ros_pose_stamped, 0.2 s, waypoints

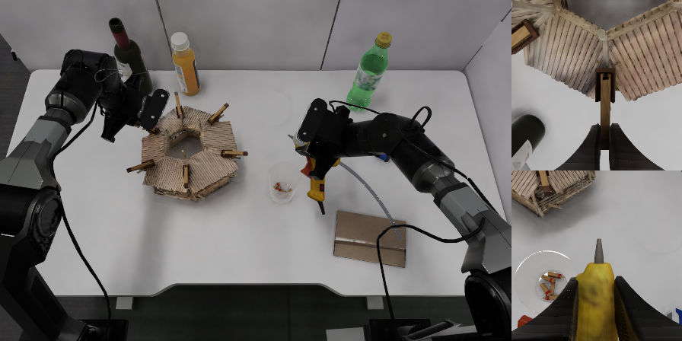R 360 -105 191, 35 51 -79, 91 -40 14, 23. L 433 250 154, 20 0 -98, -91 36 -19, 6. Camera -5 -8 859, 42 0 -91, 1 -100 0
right_pose: {position: {x: 0.3604, y: -0.1053, z: 0.1911}, orientation: {x: -0.779, y: -0.535, z: -0.304, w: 0.117}}
right_gripper: {position: 0.0229}
left_pose: {position: {x: 0.4334, y: 0.2499, z: 0.1538}, orientation: {x: -0.563, y: 0.820, z: -0.058, w: 0.081}}
left_gripper: {position: 0.0058}

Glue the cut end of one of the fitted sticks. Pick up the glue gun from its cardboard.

right_pose: {position: {x: 0.3631, y: -0.1081, z: 0.1894}, orientation: {x: -0.773, y: -0.547, z: -0.301, w: 0.112}}
right_gripper: {position: 0.0000}
left_pose: {position: {x: 0.4335, y: 0.2495, z: 0.1543}, orientation: {x: -0.563, y: 0.821, z: -0.056, w: 0.078}}
left_gripper: {position: 0.0209}
